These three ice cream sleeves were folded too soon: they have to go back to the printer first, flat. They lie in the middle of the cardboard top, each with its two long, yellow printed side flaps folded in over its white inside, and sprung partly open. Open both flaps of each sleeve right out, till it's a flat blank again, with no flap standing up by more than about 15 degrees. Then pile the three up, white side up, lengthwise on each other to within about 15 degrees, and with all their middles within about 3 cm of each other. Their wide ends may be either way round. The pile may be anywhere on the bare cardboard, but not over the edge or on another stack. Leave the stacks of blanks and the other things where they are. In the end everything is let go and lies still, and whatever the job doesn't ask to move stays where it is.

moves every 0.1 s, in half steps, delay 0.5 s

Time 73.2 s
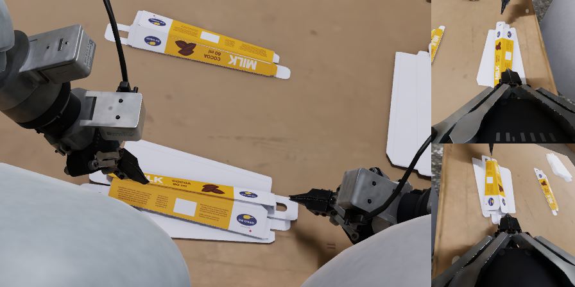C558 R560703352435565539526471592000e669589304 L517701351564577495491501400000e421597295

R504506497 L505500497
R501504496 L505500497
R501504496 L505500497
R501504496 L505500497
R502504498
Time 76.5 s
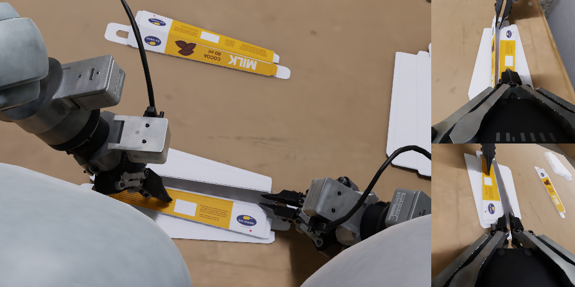C558 R553710355436563544532470590010e664598306 L525710350565576493487502401000e427604299

R510504510484500503511 L494508501
R507504505492500502505 L494506501
R507504503e503504493 L494506501
R507504503 L494508501
R506506501 L494508501
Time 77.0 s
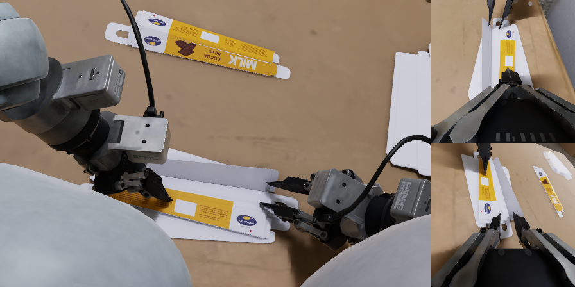C558 R554709357435564540532476592033e664596306 L525710350565576493487502401000e427604299

R506506501 L494506501
R506504501 L494506501
R506504501 L494508501
R504504501 L494508501
R513494505500500498494 L495494505
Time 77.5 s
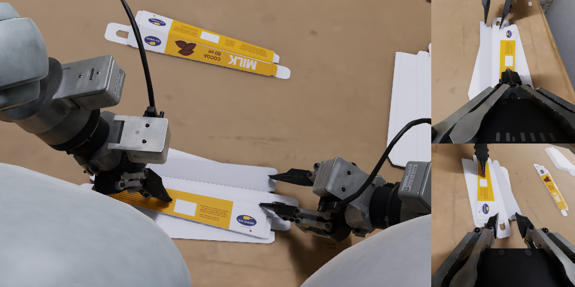C558 R554709357434564538532478592036e665595306 L525710350565576493487502401000e427604299

R522482510500500498494 L495482507498502502500
R516482509486498493495 L498484531
R493482504474492491500 L504490556
R477476509470488494500 L502506549
R482478514470488494500 L498514529
R489484515471490490500e473488536 L494520511
R487484517471490490500e467492538 L497518505
R484484513470490492500 L496510501
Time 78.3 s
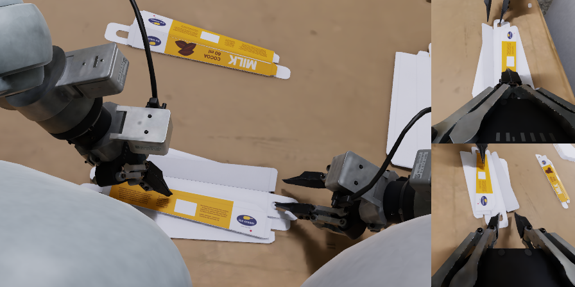C558 R558709357437572529529487595031e665592307 L525709354564577491486500401000e428604301

R487484517470490492500 L494506501
R489486517469490490500 L494506501
R491488516471490490500 L494506501
R487504517485494495500 L494506501
R481520518 L494506501
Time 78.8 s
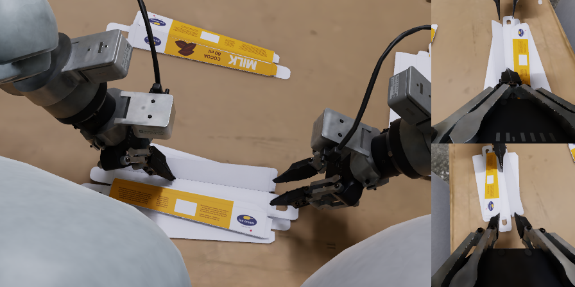C558 R555706356442582499520515597030e658588317 L526711358564576492486501401000e431606304

R484526503 L494506501
R487524497 L494506501
R494512501 L494506501
R494504501 L494506501
R491484494502500500514 L494506501
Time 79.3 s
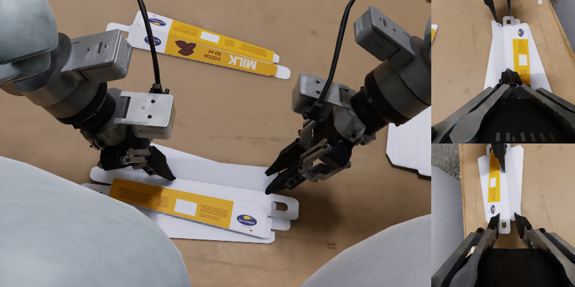C558 R553707359448583480516532593030e647587326 L526711358564576492486501401000e431606304

R485466487502500500514 L494506501
R476468472510498500519 L494506501
R469480468516498501512 L494504501
R468488456515496501508 L494504501
R472490463513496501500 L494506501
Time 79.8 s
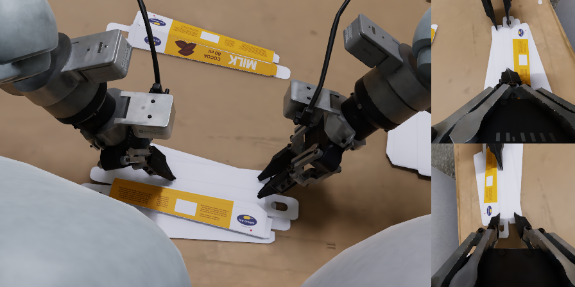C558 R552709358448583480516533593032e645589327 L526711358564576492486501401000e431606304

R479490476509498502500 L494506501
R484498483 L494506501
R489504488 L494506501
R491506488 L494506501
R490504490 L494504501
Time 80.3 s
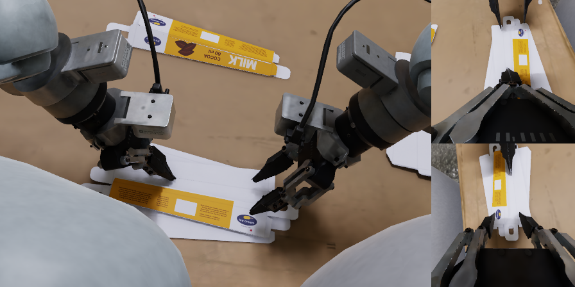C558 R548706352450586489517522596051e650588324 L526711358564576492486501401000e431606304

R490502492e491492508 L494506501
R491504496e490492510 L494506501
R494504501 L494506501
R495504503 L494506501
R495502503 L494504501
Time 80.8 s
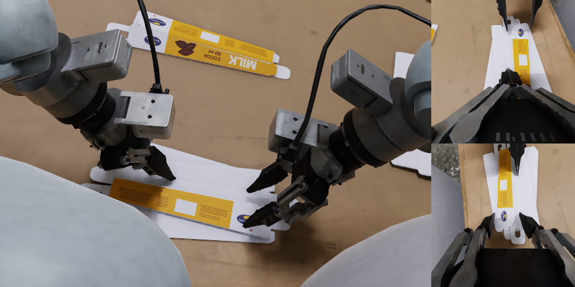C558 R547708349450586490517520596051e650588324 L526711358564576492486501401000e431606304

R496502501 L494504499
R496502501 L494506499
R496502501 L494506501
L494506501
L494504499
